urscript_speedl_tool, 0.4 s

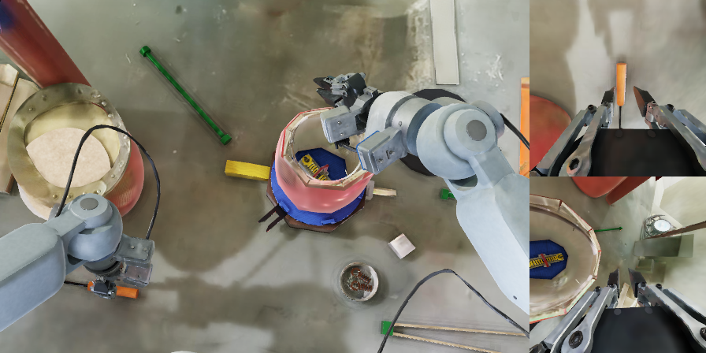R 90 935 376, -52 67 54, -31 -73 61, 19. L -291 1194 64, -9 96 -25, -15 -26 -95, 33. Camera 1247, 0 97 23, 100 0 0

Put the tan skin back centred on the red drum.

speedl(in_tool([0.000, 0.000, 0.000, 0.00, 0.00, 0.00]), a=5) # right
rq_move(211) # right
speedl(in_tool([0.000, 0.006, -0.023, 0.00, 0.00, 0.00]), a=5) # left
rq_move(169) # left
